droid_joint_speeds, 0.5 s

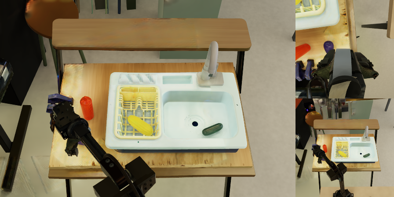R joints 37 5 8 -5 77 134, 265 179 76, 0 -7 -100, -99 11 -1, 46. Camera -174 8 939, 56 -2 -83, 1 -100 2

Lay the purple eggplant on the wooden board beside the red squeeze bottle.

[0.01, 0.00, 0.00, 0.00, 0.00, 0.01, 0.09]
